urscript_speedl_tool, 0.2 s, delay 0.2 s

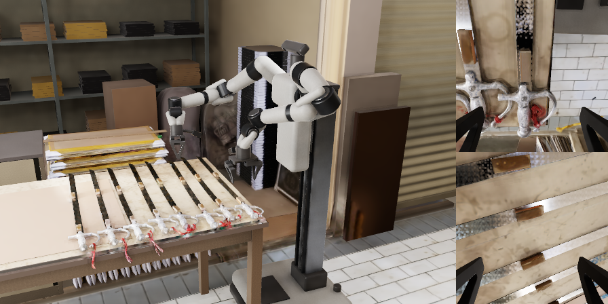R -222 706 1889, 5 96 -29, 13 -29 -95, 89. L 61 706 1628, 2 100 -1, 93 -1 37, 89. Camera 819, 0 34 94, 100 0 0

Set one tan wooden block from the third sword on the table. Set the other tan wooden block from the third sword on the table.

speedl(in_tool([0.037, 0.001, 0.057, 0.40, 0.04, -0.24]), a=5) # right
rq_move(2) # right
speedl(in_tool([0.000, 0.000, 0.000, 0.00, 0.00, 0.00]), a=5) # left
rq_move(3) # left
